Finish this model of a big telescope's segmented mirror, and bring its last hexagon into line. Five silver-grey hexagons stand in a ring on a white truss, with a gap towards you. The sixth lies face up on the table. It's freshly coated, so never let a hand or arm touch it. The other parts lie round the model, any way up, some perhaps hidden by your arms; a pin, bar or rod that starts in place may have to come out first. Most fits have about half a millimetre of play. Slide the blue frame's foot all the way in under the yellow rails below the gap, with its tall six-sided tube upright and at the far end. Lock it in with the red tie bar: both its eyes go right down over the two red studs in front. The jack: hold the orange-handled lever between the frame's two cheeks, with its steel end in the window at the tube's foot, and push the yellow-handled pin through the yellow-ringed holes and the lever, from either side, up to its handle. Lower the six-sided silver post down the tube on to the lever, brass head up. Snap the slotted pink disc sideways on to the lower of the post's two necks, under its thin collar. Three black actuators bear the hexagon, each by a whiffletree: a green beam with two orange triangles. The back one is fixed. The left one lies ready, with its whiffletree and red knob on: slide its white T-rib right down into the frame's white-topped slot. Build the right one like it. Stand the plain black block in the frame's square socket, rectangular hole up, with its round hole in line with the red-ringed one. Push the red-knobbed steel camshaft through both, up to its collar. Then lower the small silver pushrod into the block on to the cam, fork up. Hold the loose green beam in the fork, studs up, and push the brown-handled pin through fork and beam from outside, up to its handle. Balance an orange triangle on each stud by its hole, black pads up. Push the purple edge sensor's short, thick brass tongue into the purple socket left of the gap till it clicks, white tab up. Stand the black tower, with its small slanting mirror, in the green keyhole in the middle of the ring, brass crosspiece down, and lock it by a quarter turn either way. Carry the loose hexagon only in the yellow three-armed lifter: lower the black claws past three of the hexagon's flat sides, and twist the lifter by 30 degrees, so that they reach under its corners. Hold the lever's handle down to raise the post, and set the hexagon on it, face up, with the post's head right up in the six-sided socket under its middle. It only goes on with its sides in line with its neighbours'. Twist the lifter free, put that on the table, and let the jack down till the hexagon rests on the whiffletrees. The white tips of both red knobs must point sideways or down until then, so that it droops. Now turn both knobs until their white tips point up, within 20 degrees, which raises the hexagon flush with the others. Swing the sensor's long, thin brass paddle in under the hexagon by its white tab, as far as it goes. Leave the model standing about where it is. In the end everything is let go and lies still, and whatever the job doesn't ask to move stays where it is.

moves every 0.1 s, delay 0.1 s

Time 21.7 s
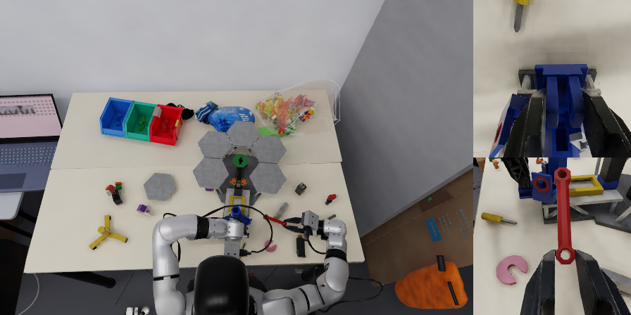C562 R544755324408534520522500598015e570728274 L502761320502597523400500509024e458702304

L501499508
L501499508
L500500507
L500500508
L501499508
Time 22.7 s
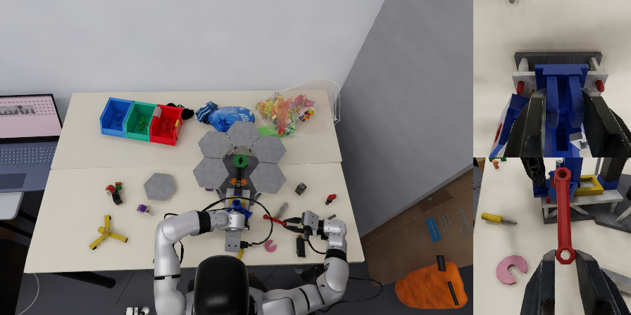C562 R544755324408534520522500598015e570728274 L502761326502597523400500509024e460702305

L501500508
L500500508
L500500508
L500500508
L500500508
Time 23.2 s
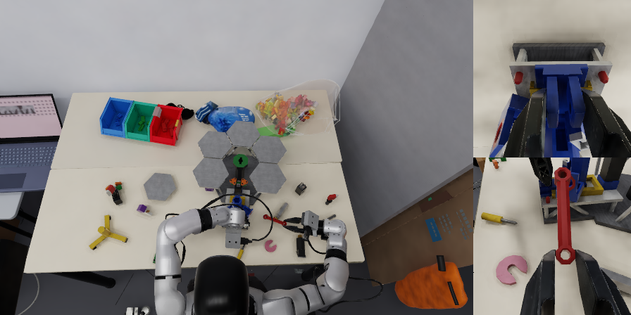C562 R544755324408534520522500598015e570728274 L503761329502597523400500509024e461703305

L500500508
L500499509
L500500508
L500500508
L501499509
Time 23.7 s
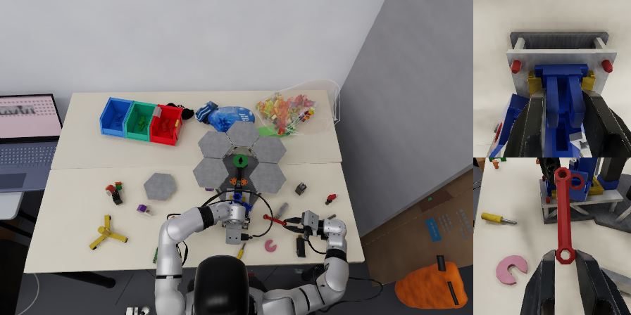C562 R544755324408534520522500598015e570728274 L503761332502597523400500509024e463703305

L500500508
L500500505
L500500503
L500500502
L500500502
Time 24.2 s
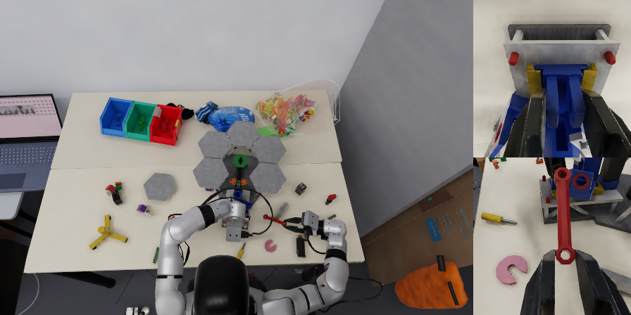C562 R544755324408534520522500598015e570728274 L503761333502597522400500509024e464704305

L500500502
L500500502
L500500502
L500500502
L500500502500500500514
L500499502500500500510
L500499502501500500508
hold
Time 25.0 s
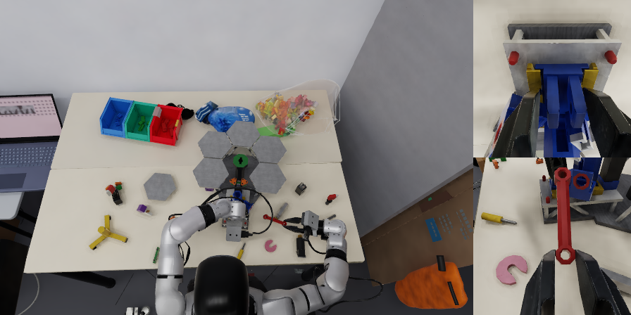C562 R544755324408534520522500598015e570728274 L503762334502598522400500509034e464704305

hold
hold
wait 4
L500494499
L500489498
L500486496
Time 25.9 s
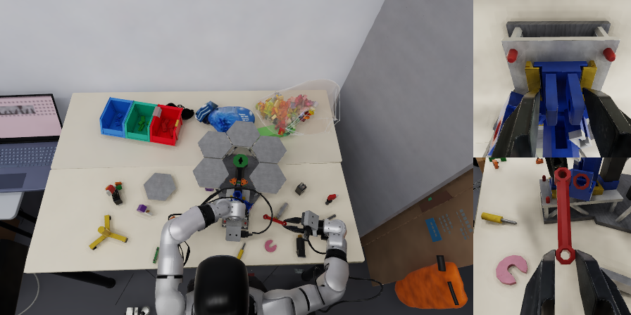C562 R544755324408534520522500598015e570728274 L503761334502597524400499509034e464703305

L502485494
L502485493
L502485493
R486497494496496499490 L497485481493503500500
R473495487492493499490 L493484469488506501500
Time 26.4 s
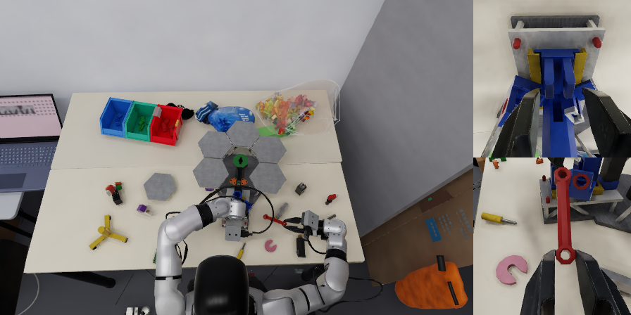C562 R544755324408535520521501598015e571727274 L502754333501597524400499509034e462700304

R470495485491492499490 L493487469487507501500
R466497488491492497490 L493492465487509501494
R462499490491493493490 L491496461486511501494
R465500491492493492490e501485506 L491497463487511501500
R467504495494494489490 L490504462487511501500
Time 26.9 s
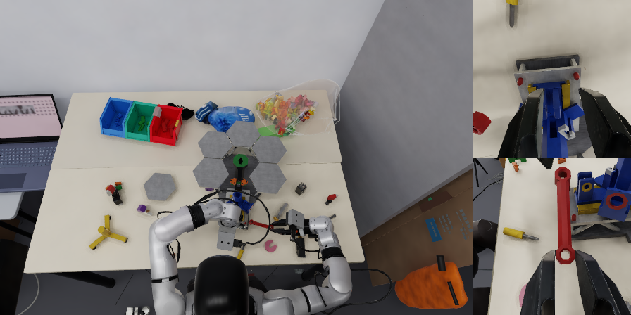C562 R531752319409542506511510599015e572722273 L498750320501600507402499520028e456696303

R468506501496496486490 L489510462487512501500e491496498
R474508501497497487490 L490511467489510501500e493497498
R477511505499499486490 L490515471490508502500
R479511511502500486490 L492515476492506501500
R481509511503499487490 L493514480494505501500
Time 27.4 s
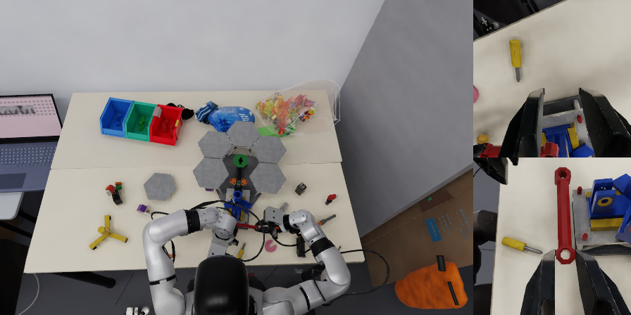C562 R519753321419558501509511599015e571718278 L494753307499600493406502534028e453695302

R487509510503500489490 L494513486496504501500
R490507510504501491490 L495511489497503501500
R491506510504501493490 L496510491497502500500
R492504509503500494490 L497508492497502500500
R494503506502500496490 L498507494
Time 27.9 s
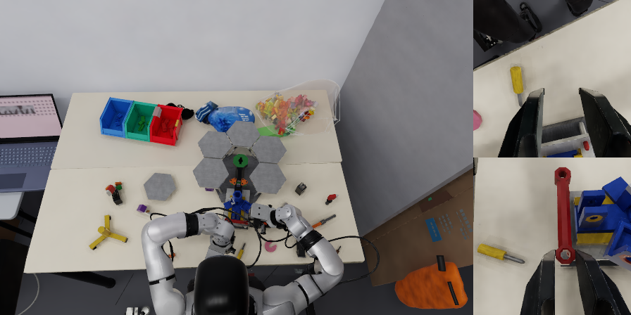C562 R513756325427569504510504599015e567719284 L492757302498599489408503539028e452697302

R497504505502500498490 L498504496
R498507503 L499503496
R497507503 L499503496
R497508503502499499490 L499503496
R498506503 L499503496
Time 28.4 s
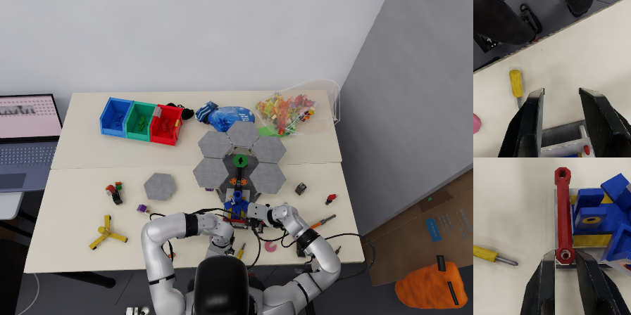C562 R512758326429570505510503599015e566720286 L492758301498599488408503539028e451698302

R498503501 L500502497
R499501501
R498500501
R498500501
R498500501
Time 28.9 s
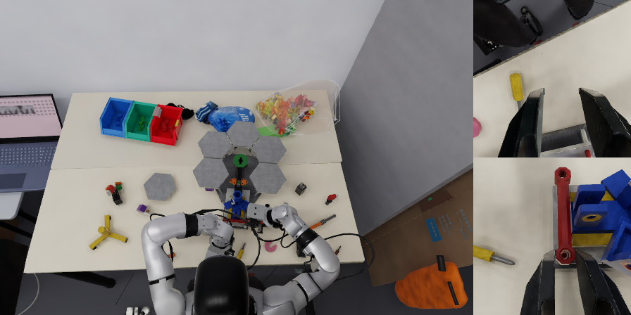C562 R512760327430571506510502599015e566721286 L492759301498599487408503539028e451698303

hold
hold
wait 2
R500499500500500499490
R501498499
hold
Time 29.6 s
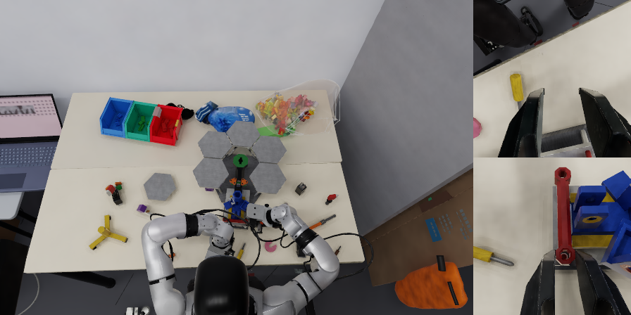C562 R512760327430571506510501600015e566721286 L492759300498599487408503539028e452698303

hold
R500500501
R500502501
R500503501
R500504500
R500505500
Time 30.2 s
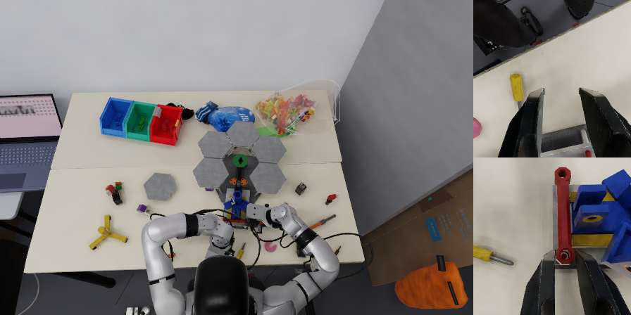C562 R512760327430572506509501600015e566721286 L492759300498599487408503539028e452698303

R500506499
R500506499
R500507499
R500508499
R500509499
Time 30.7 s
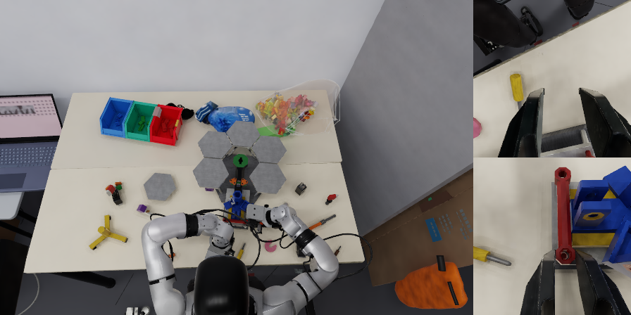C562 R512762327430571506510501600015e565722286 L492759300498599487408503539028e452698303

R500506499
R501505499
R500503499
R500502499
R500502499
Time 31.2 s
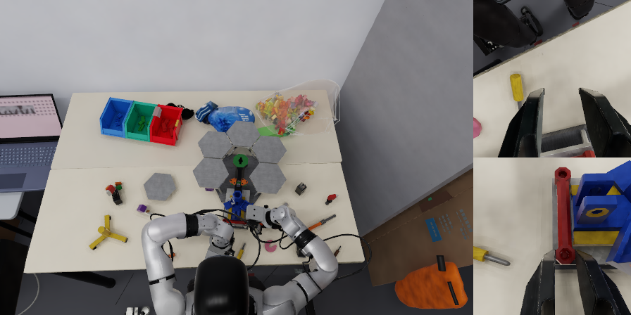C562 R512763327430571506509501600015e565723286 L492759300498599487408503539028e452698303

R500502499
hold
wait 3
R500500500499500500514
R500500500499500500511
R501500500500500500508
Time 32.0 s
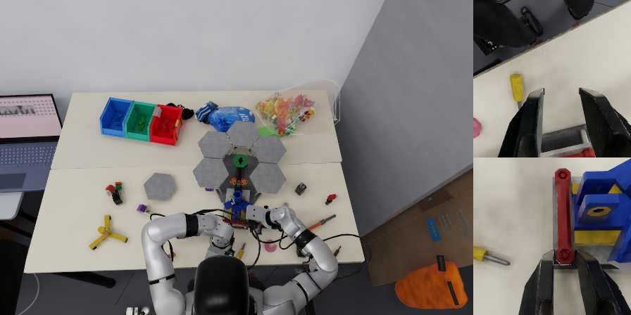C562 R512764327430572506510501600020e565723286 L492759300498599487408503539028e452698303

hold
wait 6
R503496500
R507492499
R510489499 L514502501501501500500
R509488499 L528503502503503501500
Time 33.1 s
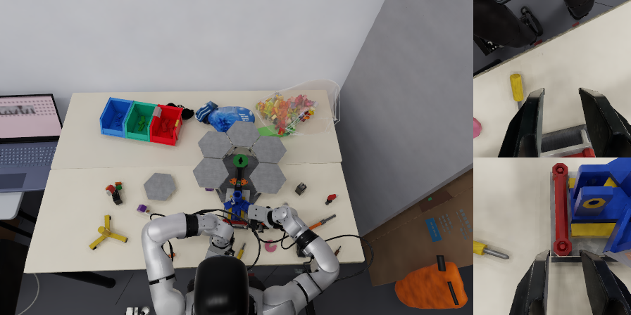C562 R514762327431573507510500599024e566722285 L492759300498599487408503540028e453699303

R508488498 L533505503502501500500
R508488498 L530504505
R520489501505497497500 L525504503499496499500
R531490504511494494500 L522505500498496499500
R524493504510495495500 L513502501498496499500
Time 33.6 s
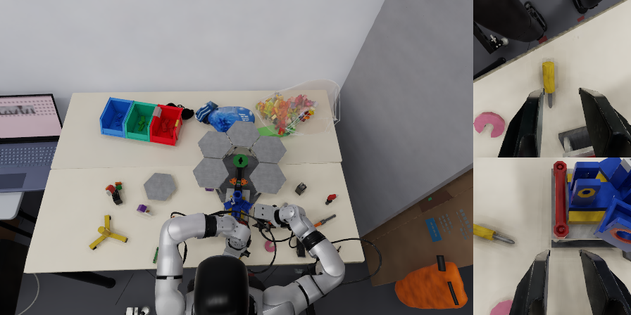C562 R520758327432573507508497600024e568718283 L504762301497599489409502542028e464701304

R526495504510493493500 L506499502499497499500
R532496503510491490500 L502498501
R543498503511489485500 L501498499
R544500501509488484500 L501498499
R544502500507488483500 L501498499
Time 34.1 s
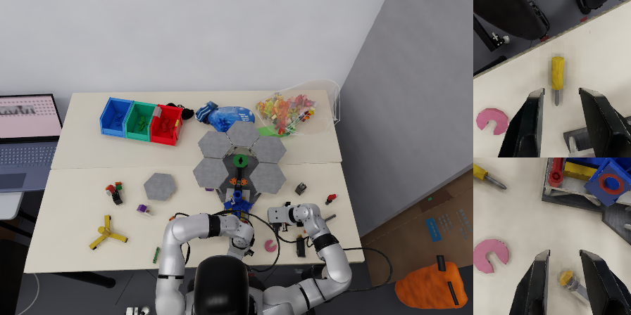C562 R534756328443581511493481598024e571714279 L507763301497599488408502540028e466703304

R545504499505489482500
R531502499503493487500
R532503498501493487500
R537506496500493485500
R530505497499495488500
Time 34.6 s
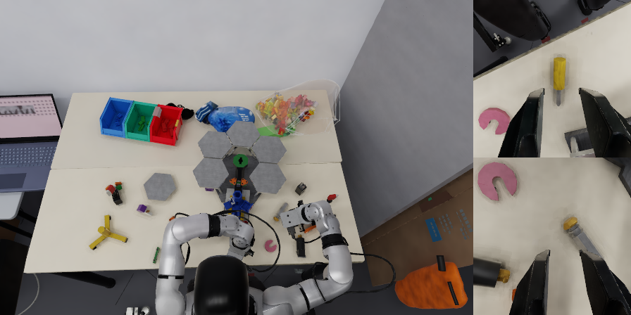C562 R550757328460591510473478594024e571713279 L507763301498599487408503539028e466703304

R529507495498495487500
R529507495497494487500
R529507495496495487500
R525506495496496489500
R522506495496497491500
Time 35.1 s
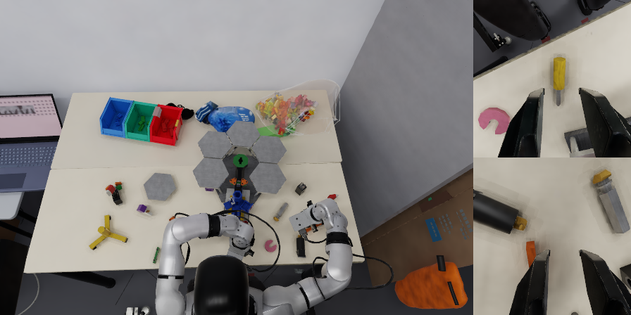C562 R562759327477597505461486591024e570713280 L507763301498599487408503539028e466703304

R519505495496498492500
R516505495496498493500
R511504496497499495500
R509504497498499496500e498494503
R509503497498500496500e498493503
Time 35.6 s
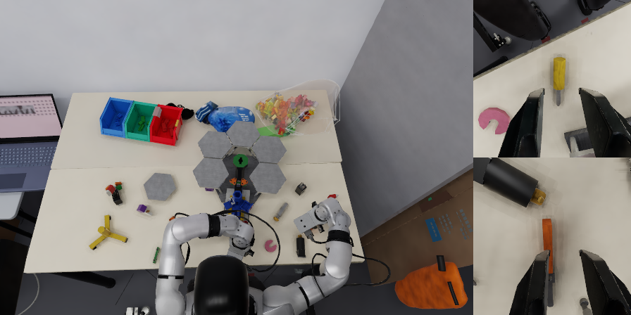C562 R568760326487599501455493589024e569713282 L507763301498599487408503539028e466703304

R510504496497500497500
R511506494496500496500
R509503496497500497500
R506502498498500497500
R504502498
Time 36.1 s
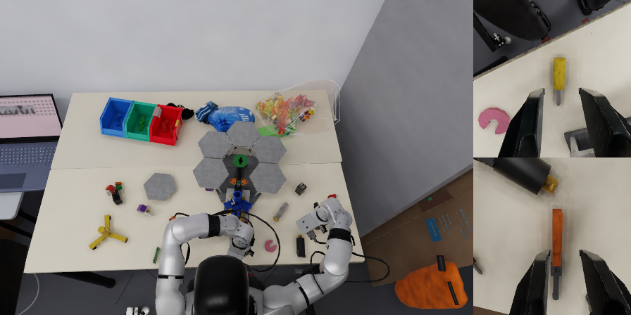C562 R571761325492600498453498588024e569712283 L507763301498599487408503539028e466703304

R503502498
R503501499
R503501499
R502501499
R501501498
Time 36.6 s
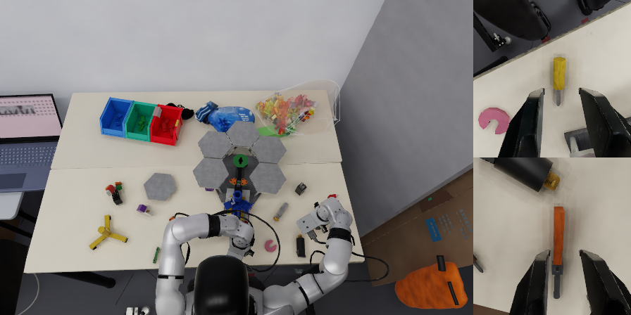C562 R572761325493600498453498588024e568712284 L507763301498599487408503539028e466703304

hold
hold
hold
hold
R500508500 L500508499
R499517500 L500517498
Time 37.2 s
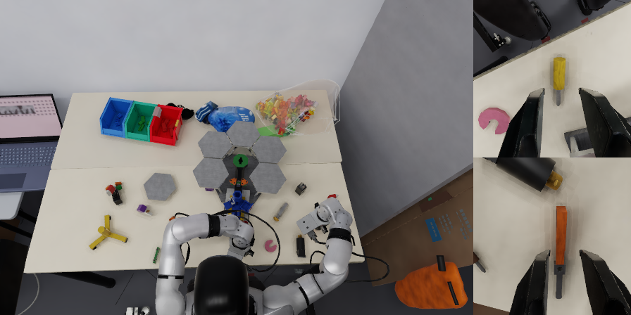C562 R572762324493600497454499589024e568712284 L507763301498599487408503539028e466703305

R500515500 L499516499
R500514499499500499500 L498517499
R500513499 L499516499
R499515499499500498500 L499518498
R500510500 L499512500
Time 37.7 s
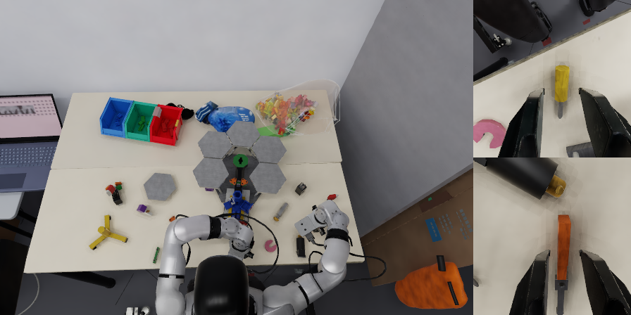C562 R571768324493600496454500589024e568714284 L507768300498599486408504539028e467706305

R500508500 L498510500
R499509500 L499510499
R499509499 L499511498
R500509499 L499511498
R500509499 L498511499
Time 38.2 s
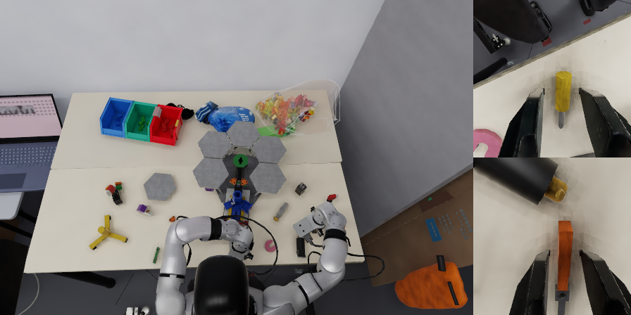C562 R571771324495600496454501589024e568716284 L507772300498599487408504539028e467708305

R500509500 L499511499
R500506500 L499508499
R500504500 L499506499
R500502499500500500476 L499504499500501500472
R500502499500500500476 L499504499500501500472
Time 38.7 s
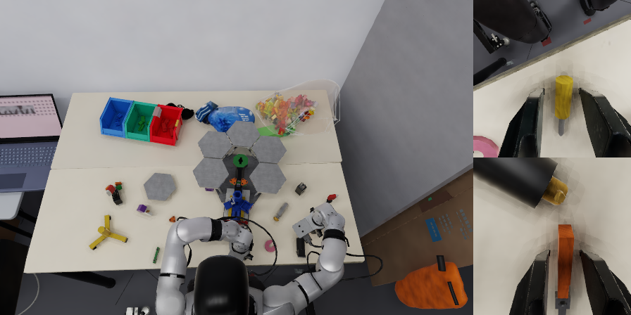C562 R571773324495600496454501589018e567717285 L507774300498599487408504539021e467710305

R500502499500500500489 L499503499500501500486
R500501499499500500492 L499503499499501501489
R500501499499500500492 L499503499499500501489
R500501499499500500492 L499503499500500500489
L499503499
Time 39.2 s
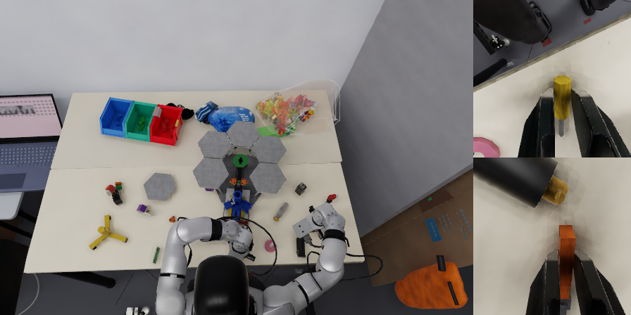C562 R571774324495600497455500589010e567717285 L507774300498599487408504540012e467710305

L499503498
L499503499
L499503499
L499503499
L499503500
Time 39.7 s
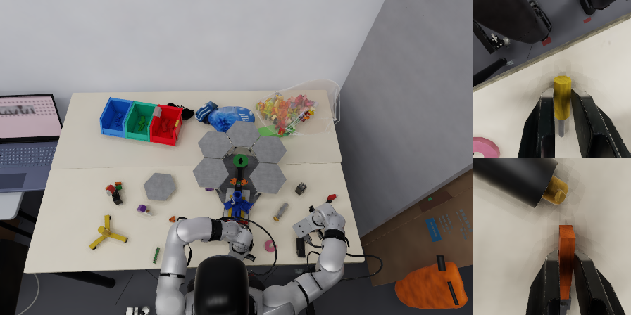C562 R571774324495600497455500589010e567717285 L507774300498599487408504540012e467709305

L499502499
L499502499
R499495500 L499496499
R499488500 L499490499
R499483500 L499484499
R500479502 L501480499
R491476502506494505492 L489480503502508498490
R483473501511488508492 L477481507506515496490
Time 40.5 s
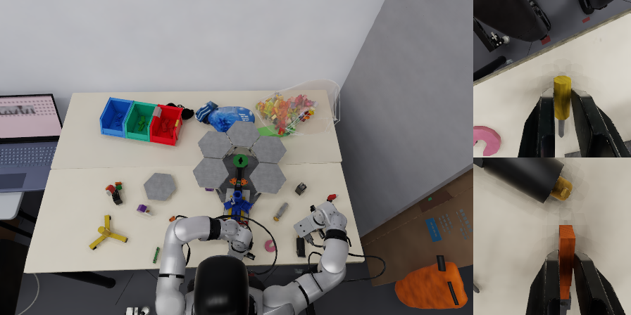C562 R571769323495600495454502589010e568714283 L506770300499599488408504539012e465707305

R475472501514483511492 L471483509509521495490
R469474502514481511492 L474485507510524495490
R465476500514481511492 L477487507511524496490
R465476497513481511492 L477487509512523496490
R461478494512481512492 L479488509512523497490
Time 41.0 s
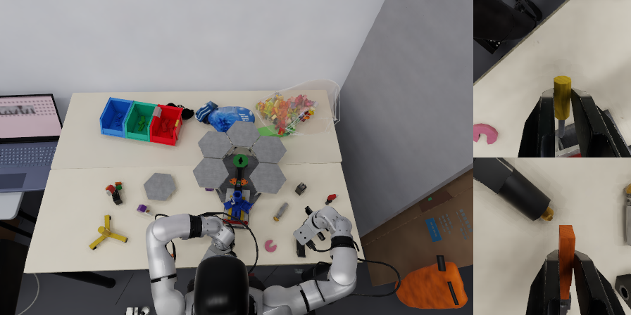C562 R562759321482598509436481575010e572708276 L494764304503600500422503562012e453701303

R458479492512480512492 L480488510512524498490
R458481488510481512492 L483490511513523500490
R457484486509481512492 L484491512513521501490
R468489490507487509492 L489493510510515501490
R469491488505488509492 L490494511510514502490e490504497
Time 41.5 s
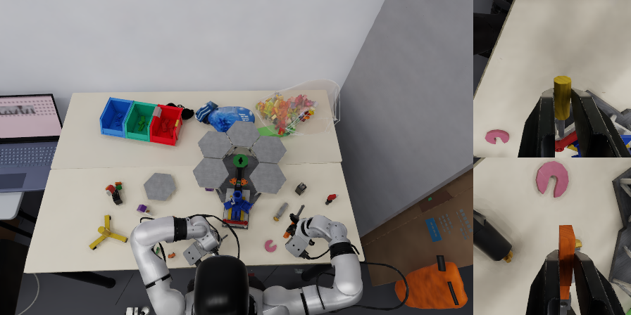C562 R546753316462591513424461552010e573703271 L485760308507599514445492583012e444699300

R467492486505487510492 L490495512510515503490e491506497
R470493486504488509492 L491495512510513502490
R468494484504488511492 L492494515511513503490
R466494483504488512492 L492495516512514504490
R470495484503490511492 L493496515511512504490
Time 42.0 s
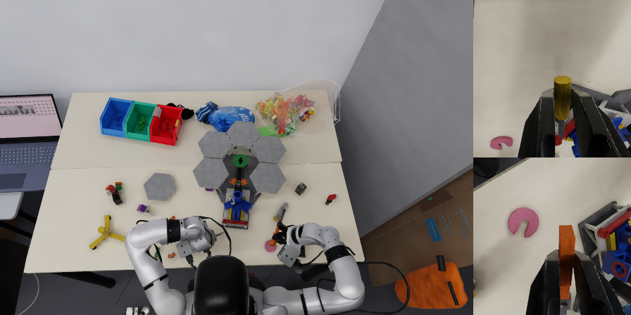C562 R533751309446584509423447537010e573702269 L481758312507596525462479590012e440700299

R469495484504490513492 L493496518513512505490
R467495483504490515492 L495495521514513506490
R474495486504492512492 L496495518512511505490
R474494489505493514492 L499496521514511505490
R471493490505493517492 L502496524516512506490
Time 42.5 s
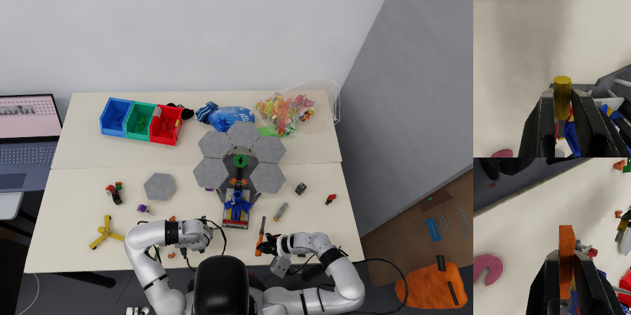C562 R521750301430571503431432524010e573702268 L478757319506592539480463591012e439702299

R470492493507494520492 L504496530519513508490e510498504
R471490496508495522492 L506496532520513509490e513495505
R477490503509497522492 L509499532521511509490
R479489507510498522492 L513501530520510509490
R484490513510500522492 L516499523516507506490
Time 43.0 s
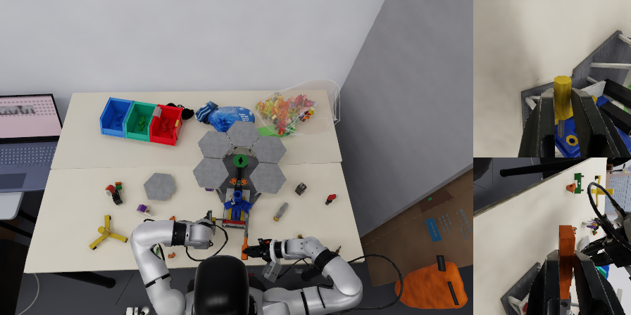C562 R509747298411546502455412513010e574707270 L481757329505580559502441580012e444702301

R488492518510502521492 L516498516511503504490
R490494522509502522492 L510497509506501502490e516493503
R492496525509502522492 L505498504503500501490e510490501
R494501524507502517492 L499499502
R496504520504501512492
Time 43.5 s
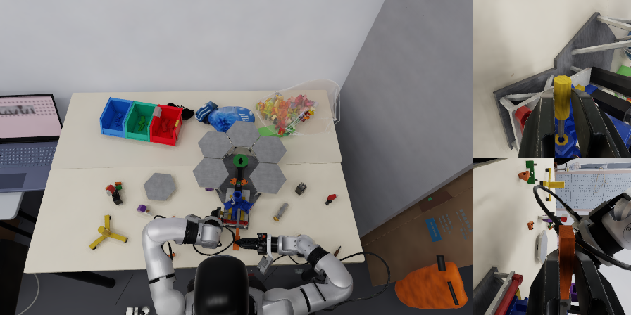C562 R503746306401513508487401503010e572720274 L486757334504573568508432573012e451702303

R496504515503500508492e490522508 L500498502
R497503512502500506492e491518507 L501497502
R499500508502500504492 L501497502
R500499506502501503492 L500498501
R499501503
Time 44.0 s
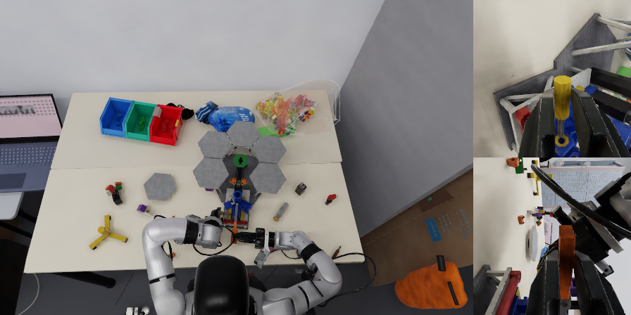C562 R501749311400503508497400502010e568729278 L486757335504573568508432572012e451702303

R498502503
R498503503 Le502494499
R498504503 Le502494499
R498502502
L500502499
